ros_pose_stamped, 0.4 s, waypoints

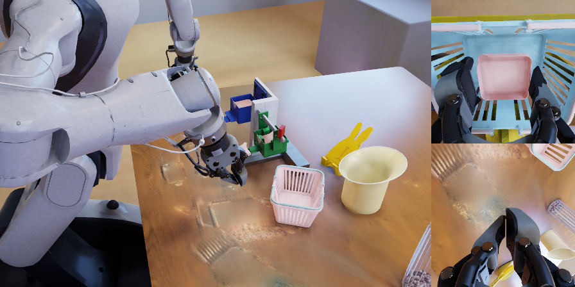R 353 -289 217, 39 11 -91, 87 28 41, 0. L 210 585 2, -5 24 -97, 98 22 0, 60. Camera 282 -989 822, 3 81 -59, 100 -3 0
right_pose: {position: {x: 0.3531, y: -0.2893, z: 0.2167}, orientation: {x: 0.577, y: 0.790, z: 0.165, w: 0.127}}
right_gripper: {position: 0.0000}
left_pose: {position: {x: 0.2103, y: 0.5850, z: 0.0020}, orientation: {x: -0.621, y: -0.774, z: -0.078, w: 0.097}}
left_gripper: {position: 0.0605}

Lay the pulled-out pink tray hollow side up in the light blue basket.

right_pose: {position: {x: 0.3534, y: -0.2891, z: 0.2171}, orientation: {x: 0.577, y: 0.790, z: 0.166, w: 0.127}}
left_pose: {position: {x: 0.2102, y: 0.5852, z: -0.0265}, orientation: {x: -0.621, y: -0.776, z: -0.070, w: 0.087}}
left_gripper: {position: 0.0454}
